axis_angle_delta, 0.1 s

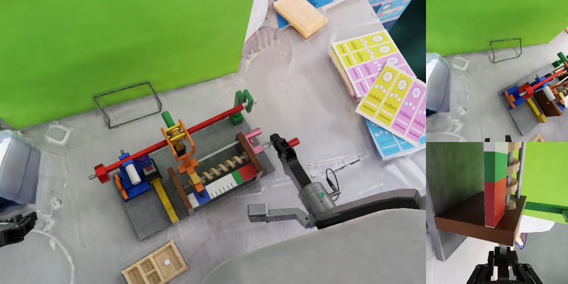R 354 -179 70, 95 6 -30, 29 6 95, 24. L 319 347 243, 41 -39 -82, -32 -91 27, 23. Camera 117 64 928, 32 -11 -94, -32 -95 0

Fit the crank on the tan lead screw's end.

right position: 0.0 0.4 0.0; rotation: 0.95 0.25 0.19 0.5; gripper: 0.0
left position: 0.0 0.0 0.0; rotation: 0.03 0.36 0.93 0.1; gripper: 2.3
